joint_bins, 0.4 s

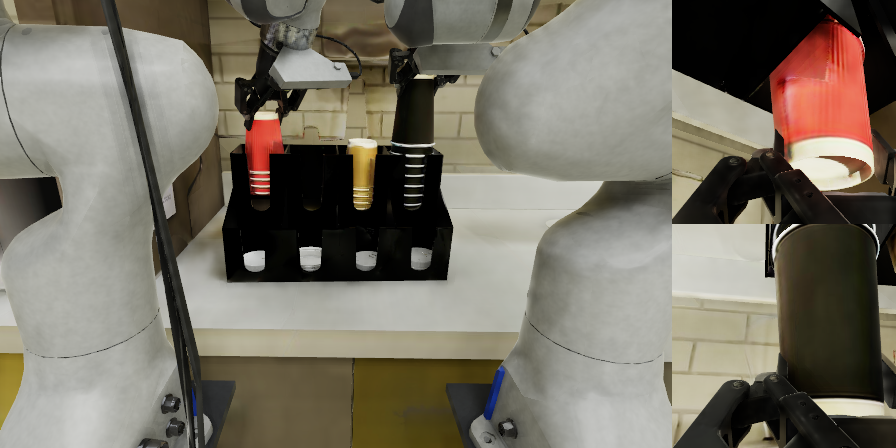R joints 4 -31 7 -164 2 181 1, 494 -144 326, 73 9 -68, -13 99 0, 62. L joints 16 -23 -33 -149 28 146 -78, 483 154 265, 43 34 -83, -63 78 0, 60. Camera -314 3 354, 94 1 -35, 1 -100 1

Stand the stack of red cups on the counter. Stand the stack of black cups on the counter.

129 106 125 154 129 80 126 63 117 114 142 152 111 93 154 58
